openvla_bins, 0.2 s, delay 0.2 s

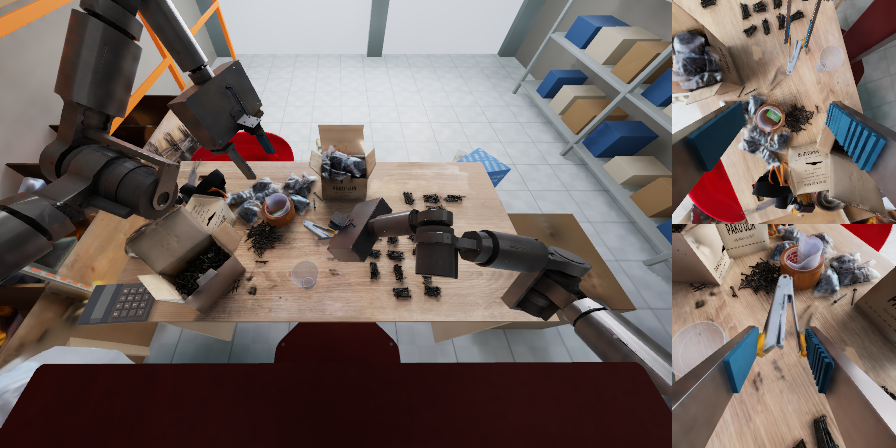R -19 27 599, -58 12 80, 50 -73 47, 41. L -167 -138 498, 29 60 74, -34 79 -51, 74. Base. Head 0 57. Camera 634, 0 -54 -84

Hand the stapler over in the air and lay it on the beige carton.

128 128 128 128 128 128 0 130 129 132 129 128 129 255 128 128 128 128 128
